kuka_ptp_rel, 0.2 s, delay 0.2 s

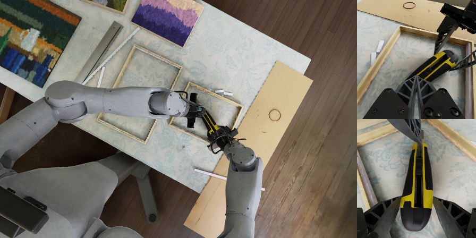R joints -33 -19 -4 -76 46 2 41, 401 -322 16, 27 51 -82, 88 -48 -1, 47. L joints 37 -92 -10 -62 -48 42 -5, 439 -243 50, 25 -59 -77, -92 -40 0, 0. Camera 323 -180 960, 5 2 -100, 48 -87 0

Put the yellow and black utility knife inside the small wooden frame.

R: GRIP(2.1)
L: PTP_REL {A1 -0.87, A2 -0.02, A3 2.26, A4 0.58, A5 -2.46, A6 -1.54, A7 0.85}
